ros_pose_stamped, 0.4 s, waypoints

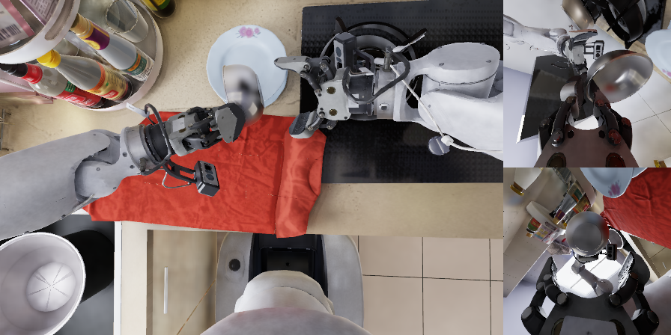R 426 20 199, 7 95 -31, -69 -18 -71, 119. L 396 93 215, 33 -94 -9, 65 30 -70, 4. Camera 298 7 700, 2 12 -99, 1 -99 -12
right_pose: {position: {x: 0.4259, y: 0.0201, z: 0.1994}, orientation: {x: -0.743, y: 0.319, z: 0.191, w: 0.556}}
right_gripper: {position: 0.1192}
left_pose: {position: {x: 0.3958, y: 0.0926, z: 0.2149}, orientation: {x: 0.167, y: 0.721, z: -0.568, w: 0.362}}
left_gripper: {position: 0.0045}

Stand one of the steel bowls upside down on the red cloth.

right_pose: {position: {x: 0.4302, y: 0.0856, z: 0.1781}, orientation: {x: -0.743, y: 0.315, z: 0.191, w: 0.559}}
right_gripper: {position: 0.1206}
left_pose: {position: {x: 0.3951, y: 0.0922, z: 0.2145}, orientation: {x: 0.166, y: 0.720, z: -0.569, w: 0.361}}
left_gripper: {position: 0.0000}
